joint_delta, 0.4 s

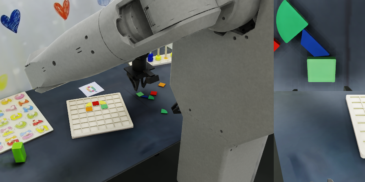R joints 41 -39 26 129 -1 -4 23, 190 -5 118, 38 86 -33, 91 -41 -1, 10. L joints 53 24 -89 -92 -41 -22 77, 454 -69 39, 1 -1 -100, 10 99 -1, 35. Camera -370 612 779, 63 -51 -58, -63 -78 0

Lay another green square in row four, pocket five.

R500500500500500500500501 L496501498505493496487501
